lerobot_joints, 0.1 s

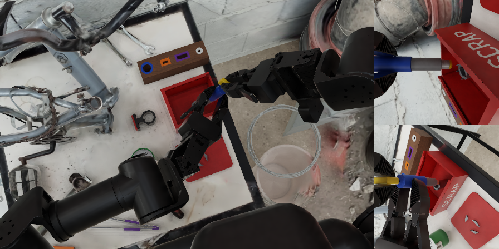R joints 40 -120 -29 -130 67 -18 10, 408 -136 209, 39 52 -76, -65 74 17, 10. L joints -50 35 -82 -125 -130 -33 -38, 410 -112 154, 68 -64 -36, 74 61 29, 24. Camera 160 53 1041, 22 -8 -97, -33 -94 0
{"right_j1.pos": 40.4, "right_j2.pos": -119.8, "right_j3.pos": -28.9, "right_j4.pos": -129.8, "right_j5.pos": 67.1, "right_j6.pos": -18.3, "right_j7.pos": 9.9, "right_grip.pos": 11, "left_j1.pos": -50.4, "left_j2.pos": 35.1, "left_j3.pos": -82.0, "left_j4.pos": -125.1, "left_j5.pos": -130.4, "left_j6.pos": -32.7, "left_j7.pos": -38.2, "left_grip.pos": 26}

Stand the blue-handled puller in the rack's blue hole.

{"right_j1.pos": 40.4, "right_j2.pos": -119.8, "right_j3.pos": -28.9, "right_j4.pos": -129.8, "right_j5.pos": 67.1, "right_j6.pos": -18.4, "right_j7.pos": 9.9, "right_grip.pos": 0, "left_j1.pos": -50.4, "left_j2.pos": 35.1, "left_j3.pos": -82.0, "left_j4.pos": -125.1, "left_j5.pos": -130.4, "left_j6.pos": -32.7, "left_j7.pos": -38.2, "left_grip.pos": 14}
